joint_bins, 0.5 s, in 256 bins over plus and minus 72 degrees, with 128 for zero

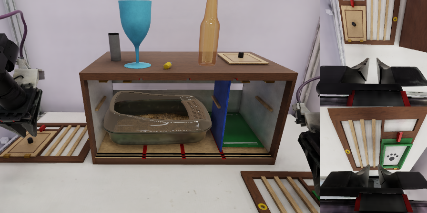R joints -6 74 49 -51 -1 -8, 217 -336 86, 24 -2 -97, 2 -100 2, 27. L joints 10 85 63 -34 3 7, 351 366 137, 57 4 -82, 4 -100 -2, 26. Camera -145 6 425, 92 2 -40, 2 -100 0

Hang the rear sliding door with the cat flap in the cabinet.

129 146 131 132 129 130 80 125 170 175 106 125 126 77
